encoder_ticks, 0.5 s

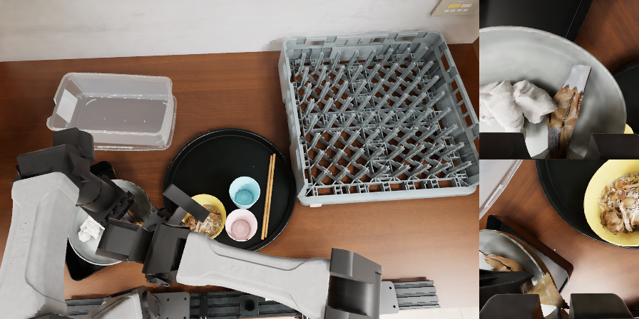R joints 74 114 97 -49 14 108, 134 231 144, 34 32 -88, -52 -72 -47, 3. L joints 12 82 66 -78 3 -38, 187 246 150, -5 -7 -100, 76 -65 1, 17. Camera 69 22 794, 36 -2 -93, -5 -100 0
2895,3342,3152,1493,2207,3281,3,2184,2976,2799,1161,2084,1618,17

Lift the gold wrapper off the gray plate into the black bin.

2895,3341,3150,1494,2205,3280,0,2172,2994,2820,1160,2085,1606,0
